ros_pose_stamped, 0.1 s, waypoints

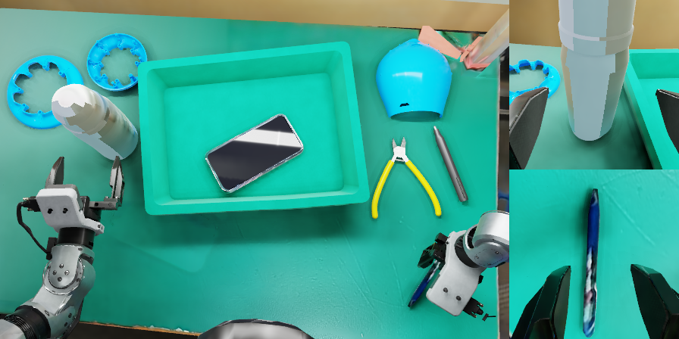R 165 -254 46, -28 19 -94, 51 86 2, 42. L 297 290 149, 98 3 -21, 3 -100 2, 81. Camera 156 2 865, 20 5 -98, 5 -100 -4
right_pose: {position: {x: 0.1647, y: -0.2535, z: 0.0465}, orientation: {x: -0.261, y: -0.950, z: -0.053, w: 0.163}}
right_gripper: {position: 0.0424}
left_pose: {position: {x: 0.2971, y: 0.2898, z: 0.1494}, orientation: {x: -0.776, y: -0.019, z: -0.630, w: 0.004}}
left_gripper: {position: 0.0807}

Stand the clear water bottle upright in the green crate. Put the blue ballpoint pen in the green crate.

right_pose: {position: {x: 0.1659, y: -0.2640, z: 0.0475}, orientation: {x: -0.286, y: -0.944, z: -0.046, w: 0.154}}
right_gripper: {position: 0.0421}
left_pose: {position: {x: 0.2971, y: 0.2898, z: 0.1494}, orientation: {x: -0.778, y: -0.014, z: -0.628, w: 0.008}}
left_gripper: {position: 0.0817}
